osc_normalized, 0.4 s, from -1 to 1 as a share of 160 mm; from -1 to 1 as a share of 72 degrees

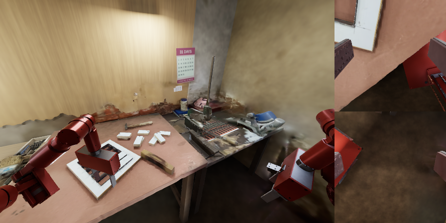R 369 -404 144, 22 4 -97, 61 -79 10, 94. L 426 271 105, 1 0 -100, -27 -96 -1, 80. Base. Head 0 23. Camera 99 -2 582, 92 0 -39, 0 -100 0

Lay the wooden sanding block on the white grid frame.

[0.000, 0.000, 0.000, 0.000, 0.000, 0.000, -1.00, 0.000, 0.000, 0.000, 0.000, 0.000, 0.000, -0.71, 0.129, -0.003, -0.027, 0.000, 0.000]
